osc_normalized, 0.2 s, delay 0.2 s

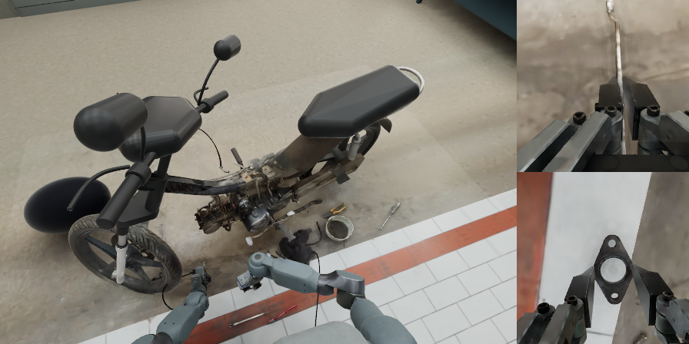R 353 45 101, -5 14 -99, 95 30 0, 34. L 503 272 32, 64 -7 -77, -12 -99 0, 5. Camera 112 74 1493, 53 -14 -83, -26 -96 0

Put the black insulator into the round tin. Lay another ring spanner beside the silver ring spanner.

[-0.032, -0.183, 0.004, -0.026, -0.026, -0.143, 1.00, -0.047, 0.004, 0.089, 0.000, 0.000, 0.000, 1.00]
